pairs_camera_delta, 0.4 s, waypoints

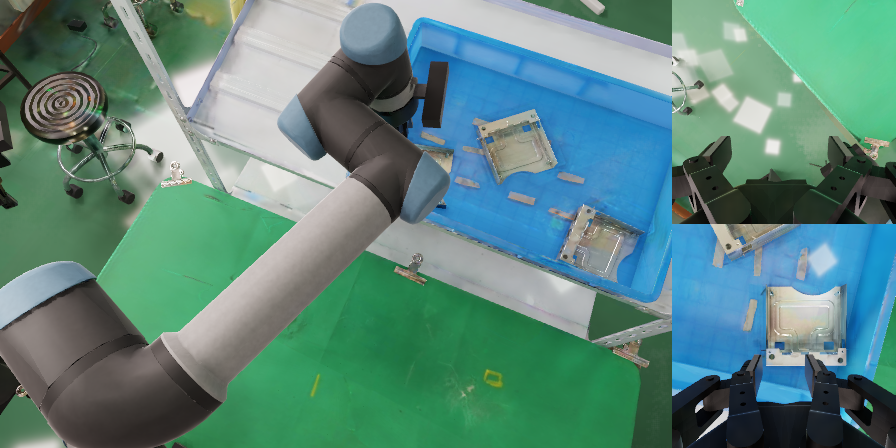R 116 -154 871, 26 25 93, -18 96 -21, 39. L -596 -74 921, 0 42 91, 39 84 -39, 85. Camera 1135, 0 -41 -91

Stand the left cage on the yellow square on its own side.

R: position x=+43 y=-3 z=+57 rotation rx=+0.0 ry=-0.9 rz=-0.2 | L: position x=+0 y=+0 z=+0
